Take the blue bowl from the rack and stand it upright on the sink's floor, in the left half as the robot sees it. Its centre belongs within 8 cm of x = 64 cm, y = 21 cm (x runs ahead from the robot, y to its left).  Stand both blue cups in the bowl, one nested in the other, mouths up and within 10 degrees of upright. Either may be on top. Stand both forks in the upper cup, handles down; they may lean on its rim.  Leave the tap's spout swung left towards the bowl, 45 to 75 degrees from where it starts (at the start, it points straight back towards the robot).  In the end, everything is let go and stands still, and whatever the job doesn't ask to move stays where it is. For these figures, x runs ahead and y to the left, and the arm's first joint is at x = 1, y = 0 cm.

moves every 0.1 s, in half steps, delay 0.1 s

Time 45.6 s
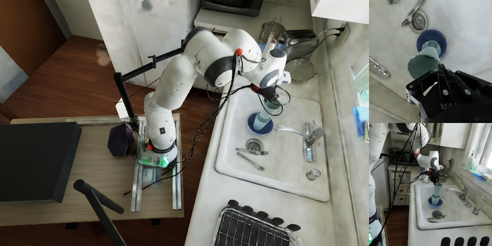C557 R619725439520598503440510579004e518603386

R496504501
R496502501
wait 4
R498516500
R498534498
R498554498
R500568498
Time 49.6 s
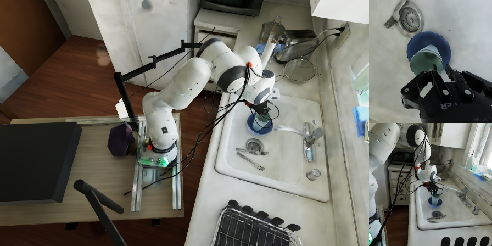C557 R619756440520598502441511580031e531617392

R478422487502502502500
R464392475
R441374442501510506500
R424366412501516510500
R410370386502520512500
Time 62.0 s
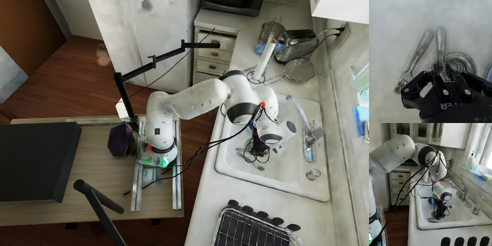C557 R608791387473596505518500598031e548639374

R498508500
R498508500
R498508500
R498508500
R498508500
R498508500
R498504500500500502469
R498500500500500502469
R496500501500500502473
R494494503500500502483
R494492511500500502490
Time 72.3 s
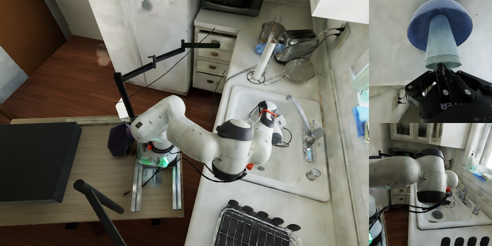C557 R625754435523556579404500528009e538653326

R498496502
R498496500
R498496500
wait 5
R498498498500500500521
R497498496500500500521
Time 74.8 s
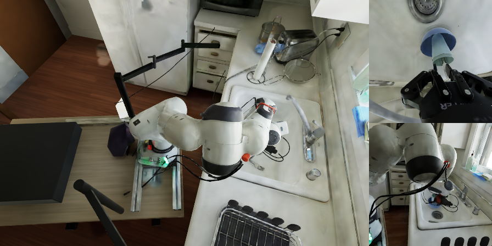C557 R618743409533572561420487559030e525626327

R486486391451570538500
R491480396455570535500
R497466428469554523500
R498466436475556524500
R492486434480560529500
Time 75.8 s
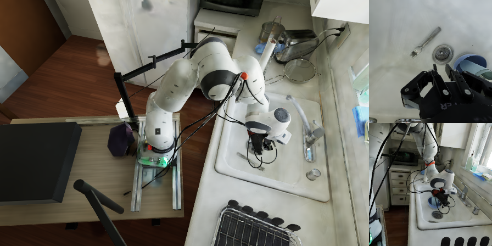C557 R608750379509599511490490599030e523604373

R520576455500568542500
R522584456503568544500
R524588460503568544500
R527588466506568544500
R530582471506562538500
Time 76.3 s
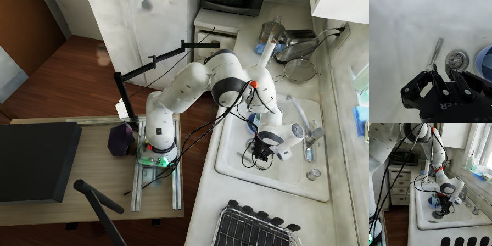C557 R604764369482597514533493594030e533615373

R533574475507558533500
R534558485506546525500
R535542493503538520500
R537522503501526510500
R536508509501516504500
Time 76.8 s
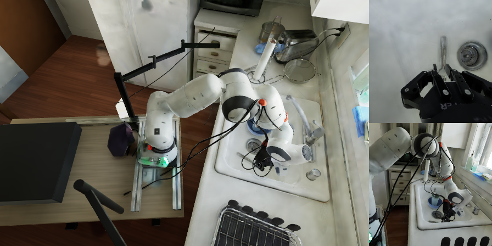C557 R604777362467591524560501580030e544630368

R532498513500510500500
R531494516500508498500
R528494514500508498500
R526494514500508498500
R522496511
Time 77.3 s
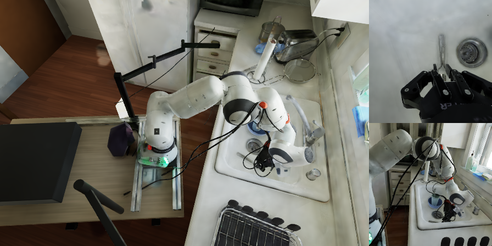C557 R606777363467591526562501578030e545632368

R513500508
R507502503
hold
hold
hold
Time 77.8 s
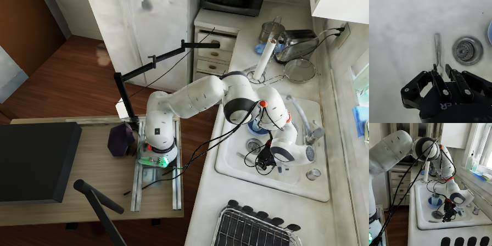C557 R608776365468591526564501577030e545633369

hold
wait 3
R491520509502498500500
R485540518502496500500
R480558525
R478572530502494498500
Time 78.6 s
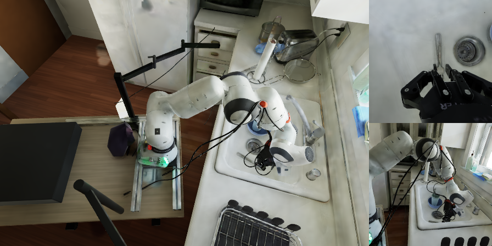C557 R607778365467591526564502577030e546634369

R485566522499494494500
R490554516499496494500
R497538509501496494500
R501524506501496494500
R505516503501498494500
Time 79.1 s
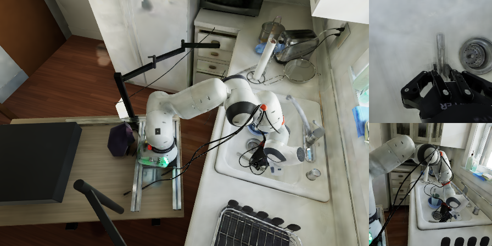C557 R603788368465590525563503578030e548639371

R507514505501498492500
R507512505501498492500
R507512505501498494500
R505510505501498494500
R505510503501498494500
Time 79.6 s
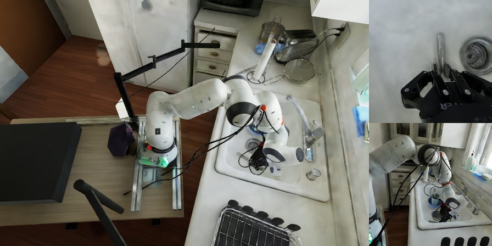C557 R603789369466590525563503577030e548640371

R507508503501498494500
R507508503501496494500
R503506504501498496500
R500504502
hold
hold
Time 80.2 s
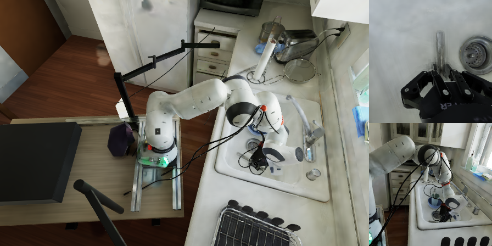C557 R604790369467591525562502578030e548640371

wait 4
R500504502
R500504502
hold
R500500502502500498470
R500494502502500498470
R498496502502500498474
R496496503502500498484
R494496501502500500488
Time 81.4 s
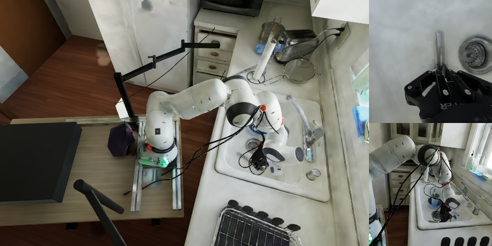C557 R604790369467591525562501578012e548640371

R494496501502500500488
R494478501502500500488
R494458501
R494432501
R494406501
R490402499
R484406500
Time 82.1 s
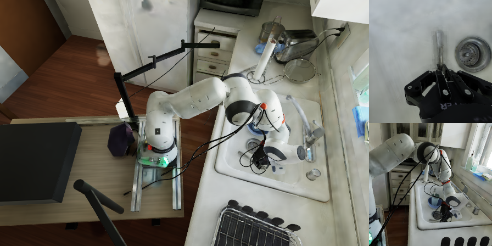C557 R606784369469592525562499578012e547636371

R477430497
R475454494497500507490
R473472492497500507490
R474480490497498509490
R478482489497498507490
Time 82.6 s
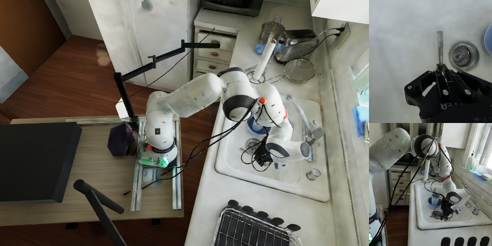C557 R606776370471592527563497578012e544630371

R482480490497498507490
R485480492497498507490
R489482494
R495488497
R498496500
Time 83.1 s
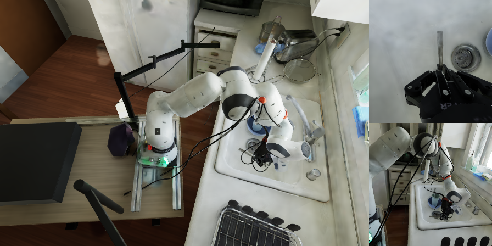C557 R604774369468591526562500579012e543628370

hold
R500506502
R500506500
R502506500
R504504497
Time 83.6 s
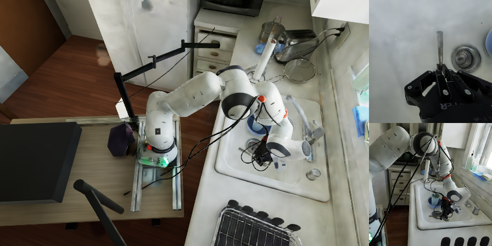C557 R603774369467591525562500579012e542627371

R504504497
R504504497
R504504499
R504504499
R504504499
R508488511499492492490
R511472521498484486490
R516440540496468474490
R518410556495454464490
R515380573494442456490
R510360583495434450490
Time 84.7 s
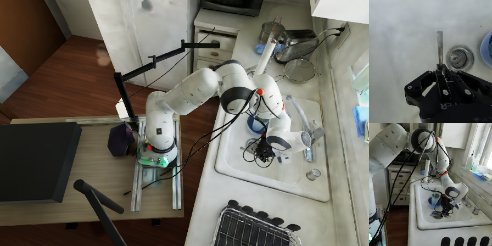C557 R608768374474595517549497587012e539623375

R507352586494430448490
R502350583496430448490
R500362579498428448490
R501376577502428447490
R501396575508428446490
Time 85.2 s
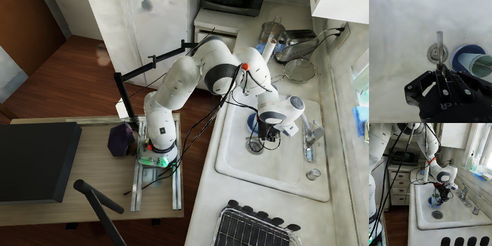C557 R614743391500600508506492600012e523605380

R505412574510428448490
R507428574517430449490
R513438571521430450490
R515450560522436454490
R514464538517450463490
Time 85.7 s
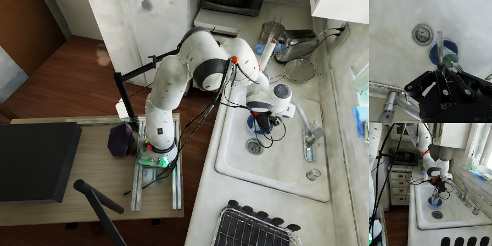C557 R617729409524594524459487590012e513598377

R518468538515452463490
R516476526512464472490
R522478539516460469490
R525484533512470474490
R532484550520460469490
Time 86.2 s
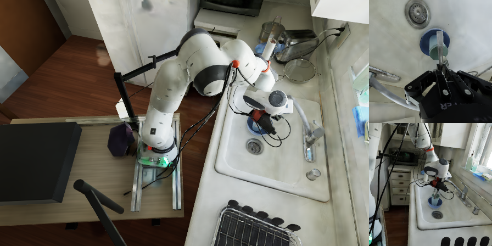C557 R618725417531586542433488573012e513598373

R538488563527448466490
R542488577535438462490
R547490572537440462490
R550492567537446464490
R545494556532458471490
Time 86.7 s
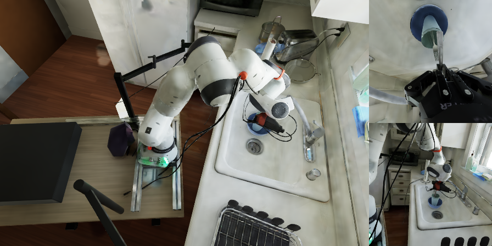C557 R620724429526572564411493544012e519602366

R541492546527468476490
R533488531519480481490
R527484520512490486490
R520482511509496491490
R517482506507498491490
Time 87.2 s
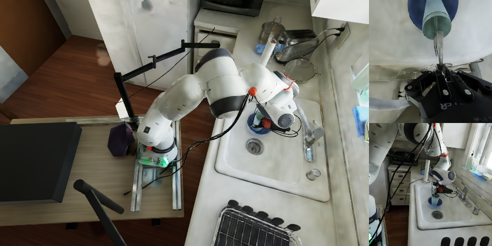C557 R623725435520562576404497528012e527608361

R515482504505498493490
R514484502505498493490
R512486500505500495490
R508492499
R504498499
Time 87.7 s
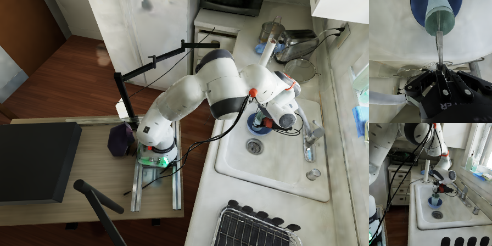C557 R625723436521560577404500527012e527609360

hold
hold
hold
hold
hold
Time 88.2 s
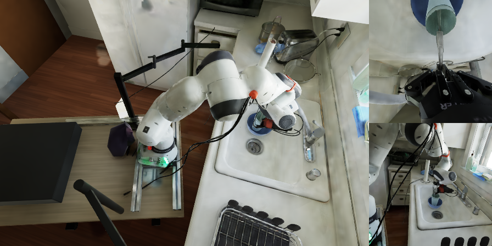C557 R625723436522559578404500527012e528610359

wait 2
R498522498
R498544498
R497576496
R497600494
R501614490
R504618489
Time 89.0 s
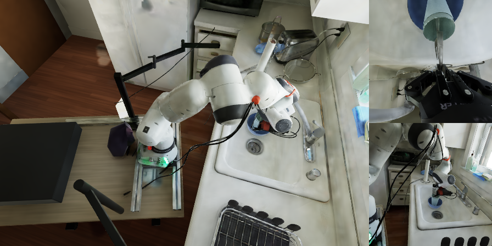C557 R623733436521558579404499526012e532615357

R508610487
R510602486
R510584486494502499490
R510568488494502499490
R509544493494502499490
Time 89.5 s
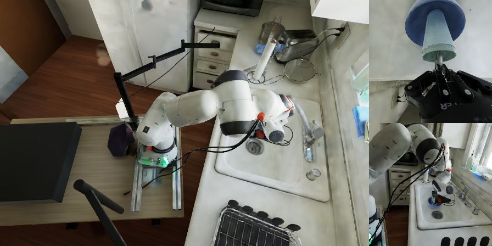C557 R623748434521557579404498527012e539624354

R510528497494502499490
R508516497494500499490
R506512497492500499490
R504512497492500499490
R501514496492500499490
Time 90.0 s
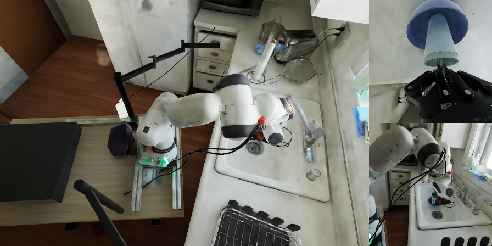C557 R624751433522557579404499527012e540627353

R499512496494500499490
R499508496
R499502496
hold
hold
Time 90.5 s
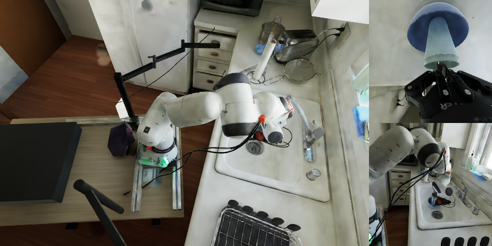C557 R624753433522559578404500527012e541628355

hold
hold
hold
R500498500500500500537
R498498500500500500537
R498498500500500500535
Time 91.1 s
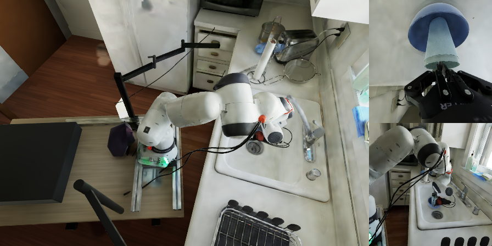C557 R624753433522559578404500527018e541628355

R498496500500500500525
R498496500500500500515
R498496498500500500506
R494484485
R489470469
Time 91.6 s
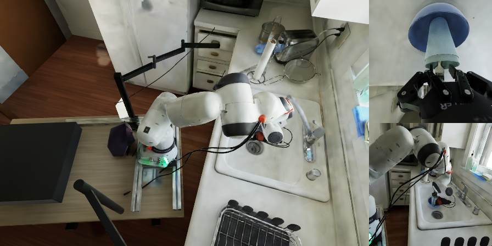C557 R624753433522559578404500527048e540627354

R477444443
R464420420
R444392409
R427374404503498506500
R417374415501496506500
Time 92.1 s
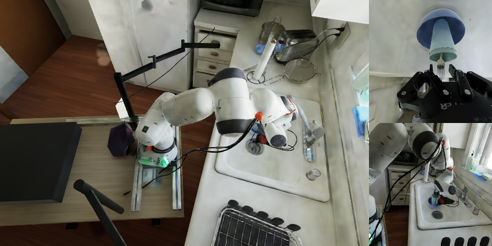C557 R624742422525558577404503529048e533618352

R410380426499496508500
R417406448497496509500
R426430465497494509500
R441462483497494509500
R455484495499494508500
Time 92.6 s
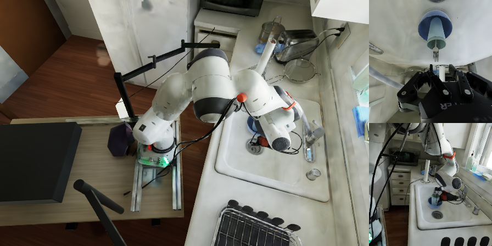C557 R615723409526558577405504529048e517602354

R466498501501494508500
R472502502501496508500
R478502501503496508500
R480500501503496508500
R486498500501496506500
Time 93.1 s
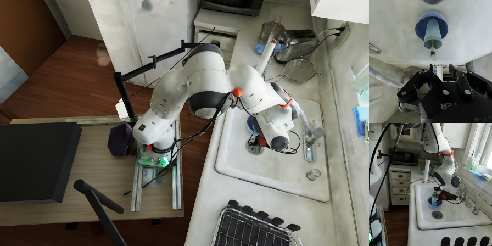C557 R612722409524559577404502529048e514600355

R492498499
R496498501
hold
hold
hold
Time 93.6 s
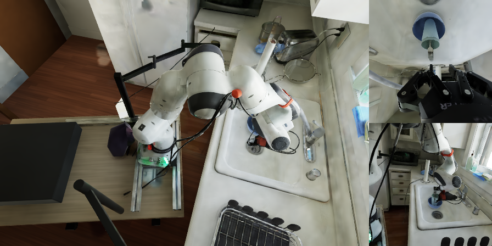C557 R610722409522559578404500527048e513600355

hold
hold
hold
hold
hold
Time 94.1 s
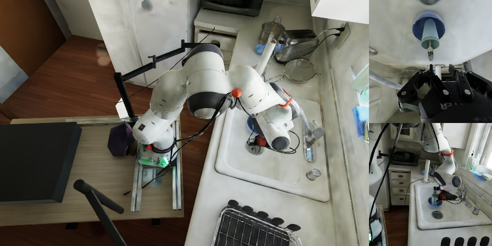C557 R610721409522559577404500527048e513599355

hold
hold
hold
hold
hold
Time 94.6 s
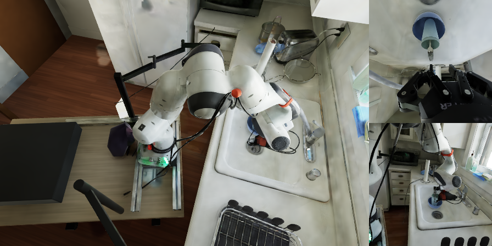C557 R610721409522559577404500527048e513599355

hold
hold
hold
hold
hold
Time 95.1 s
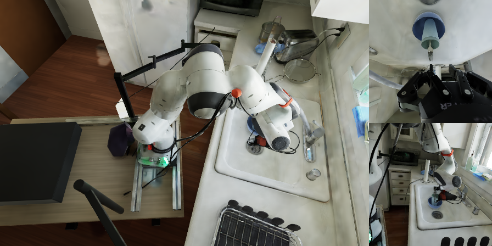C557 R610721409522559577404500527048e513599355

done
